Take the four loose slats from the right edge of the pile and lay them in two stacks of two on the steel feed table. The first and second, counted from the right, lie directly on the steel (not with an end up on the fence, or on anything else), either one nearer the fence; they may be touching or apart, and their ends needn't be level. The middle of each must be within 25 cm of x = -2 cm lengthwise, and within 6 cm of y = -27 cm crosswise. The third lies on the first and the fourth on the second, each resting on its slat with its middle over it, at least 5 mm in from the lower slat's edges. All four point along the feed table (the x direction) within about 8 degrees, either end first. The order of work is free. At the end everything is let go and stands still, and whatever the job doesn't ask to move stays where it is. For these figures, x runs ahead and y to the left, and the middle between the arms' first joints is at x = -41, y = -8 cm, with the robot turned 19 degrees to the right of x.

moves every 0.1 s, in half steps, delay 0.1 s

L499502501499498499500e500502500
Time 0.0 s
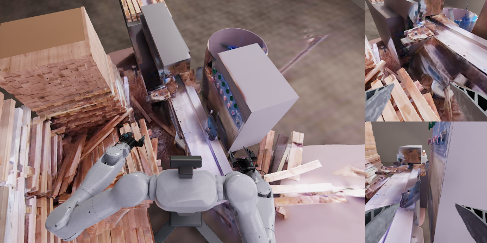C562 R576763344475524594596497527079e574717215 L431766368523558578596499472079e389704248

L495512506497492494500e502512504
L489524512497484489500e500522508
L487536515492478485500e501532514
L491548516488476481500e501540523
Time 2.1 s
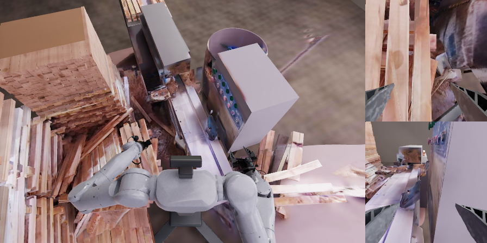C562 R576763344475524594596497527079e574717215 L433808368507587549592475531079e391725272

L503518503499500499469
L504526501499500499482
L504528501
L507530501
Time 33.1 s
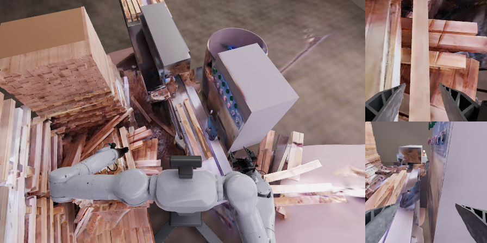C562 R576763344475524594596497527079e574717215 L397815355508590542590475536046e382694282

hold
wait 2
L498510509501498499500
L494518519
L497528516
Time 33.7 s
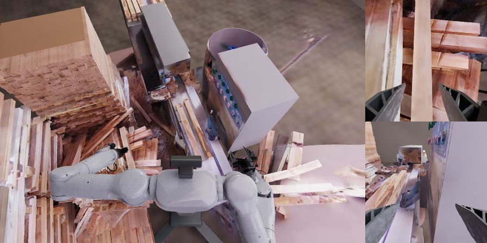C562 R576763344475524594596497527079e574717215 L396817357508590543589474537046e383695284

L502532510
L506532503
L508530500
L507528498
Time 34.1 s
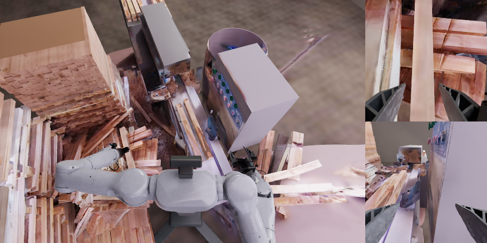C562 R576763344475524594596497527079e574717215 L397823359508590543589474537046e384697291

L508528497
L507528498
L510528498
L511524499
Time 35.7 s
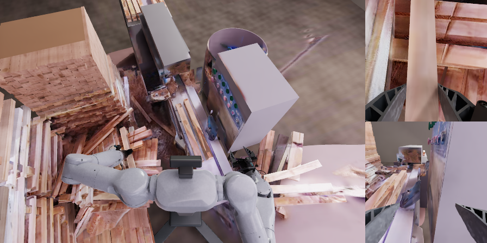C562 R576763344475524594596497527079e574717215 L401830358508591541590475537040e385700297

L519418520
L554406530504500504490
L581406533505500510490
L612408534505504510490
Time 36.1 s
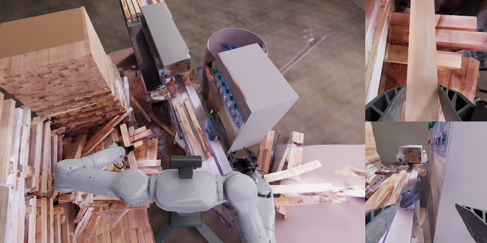C562 R576763344475524594596497527079e574717215 L410814361503592540591481537040e384696291

L615410534505504510490
L619414533503504508490
L619416533503504508490
L625424535503506508490e527512581
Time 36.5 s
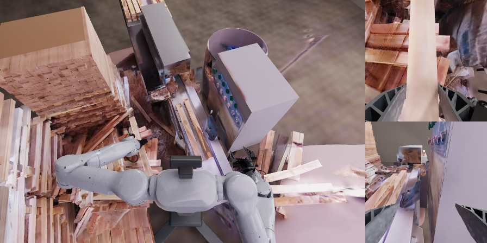C562 R576763344475524594596497527079e574717215 L432798365495592540592489537040e386695299

L628432538503506511490e540518599
L635452539502504507490
L639464540500506506490
L635474544502506507490
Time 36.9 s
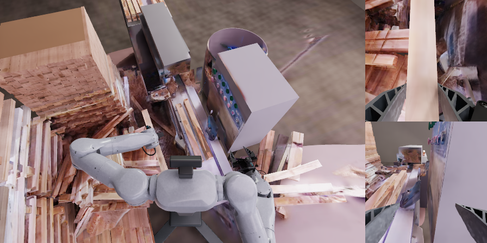C562 R576763344475524594596497527079e574717215 L457788372489591539593496536040e397698319

L640480549503506506490
L625486544503504506490
L609490537
L576492526501500501490
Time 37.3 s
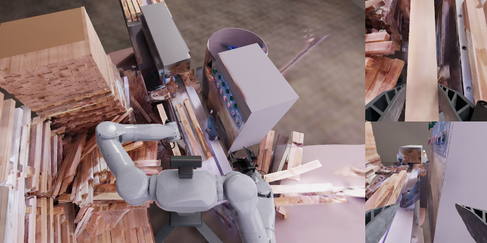C562 R576763344475524594596497527079e574717215 L481785380486590541594500533040e416700337

L549494517501500501490
L520496510
L507496507e512486508
L499498504e504486504
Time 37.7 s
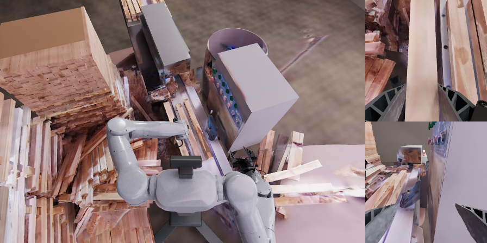C562 R576763344475524594596497527079e574717215 L488785381485590540594500533040e424700341

L499494507
L500496506
L500496506
L499496504
L500498503
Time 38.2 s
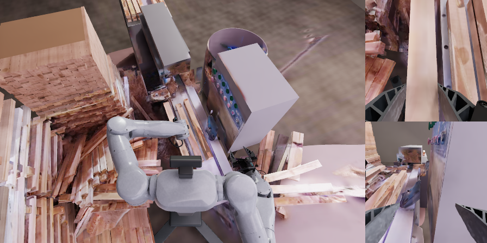C562 R576763344475524594596497527079e574717215 L488784382485590541594500533040e424699342

hold
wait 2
L512500505
L523500510
L555502517
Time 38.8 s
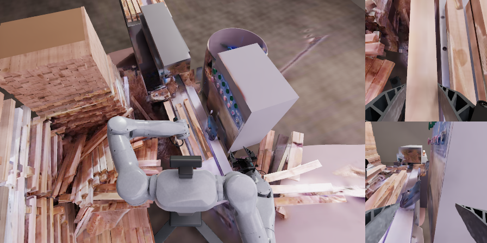C562 R576763344475524594596497527079e574717215 L490784384485590542594500533040e428699343

L576506523e581494527
L588516526e593498525
L585520531501504501490
L552538515
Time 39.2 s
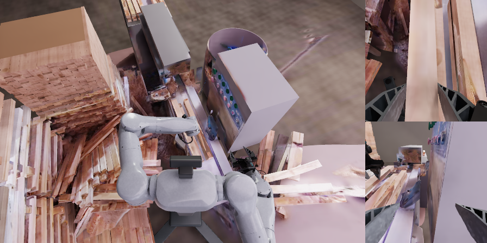C562 R576763344475524594596497527079e574717215 L506786390486590542595500533040e440700347

L520550499
L498544496
L498528496e514500502
L500514497e511494502
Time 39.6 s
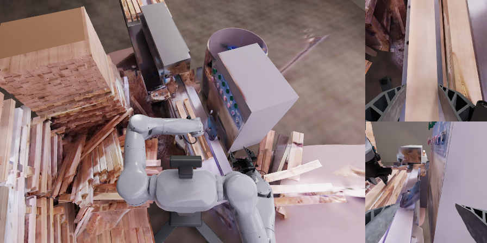C562 R576763344475524594596497527079e574717215 L508794389486590541595500532040e446703347

hold
hold
hold
L499502499499500501516
L499500499499500501516
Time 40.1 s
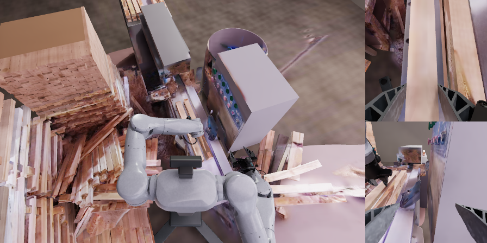C562 R576763344475524594596497527079e574717215 L508794390486590541595500532041e447703347

L499500499500500500513
hold
hold
hold
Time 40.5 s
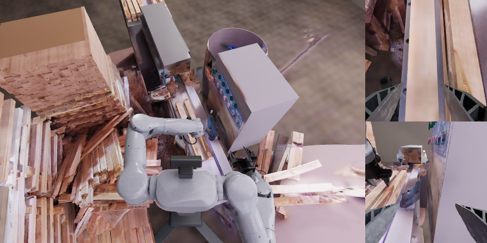C562 R576763344475524594596497527079e574717215 L508794390486590541595500532054e447702347

hold
L499486499
L500470497
L503440497
L507422495
L509410490e494440503
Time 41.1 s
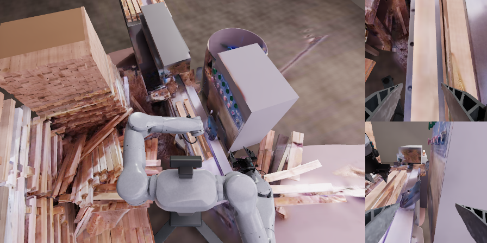C562 R576763344475524594596497527079e574717215 L508784388485590541595501532054e446697348

L510408483e496436502
L508426488
L508450491
L504476493
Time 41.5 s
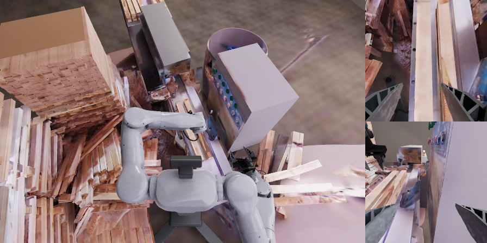C562 R576763344475524594596497527079e574717215 L509770385485590541595501532054e444688348

L503490497
hold
hold
hold
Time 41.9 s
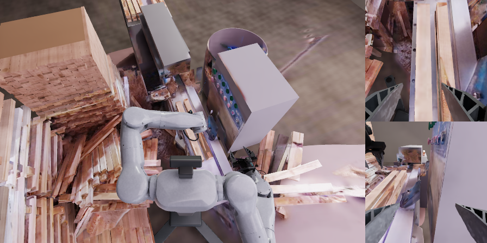C562 R576763344475524594596497527079e574717215 L510769385486590541595500532054e444687348

hold
hold
hold
hold
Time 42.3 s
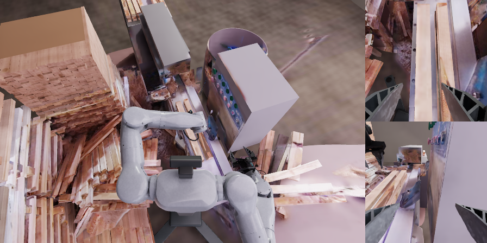C562 R576763344475524594596497527079e574717215 L510769385486590541595500532054e444687348

hold
hold
hold
hold
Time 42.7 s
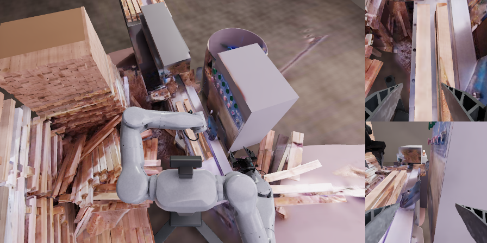C562 R576763344475524594596497527079e574717215 L510769385486590541595500532054e444687348

hold
hold
hold
hold
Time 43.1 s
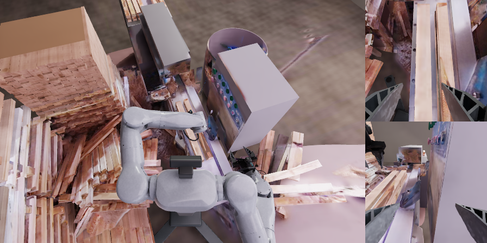C562 R576763344475524594596497527079e574717215 L510769385486590541595500532054e444687348

done
